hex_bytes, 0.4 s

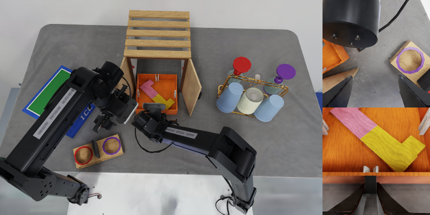R -18 827 325, 1 74 67, 100 0 -2, 12. L -142 656 253, 17 99 -1, -50 7 -86, 57. Camera 855, 1 92 40, 100 -1 0

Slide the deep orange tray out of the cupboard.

6B17FF6D5800800800FFF8EC6D89F377580F9155E1
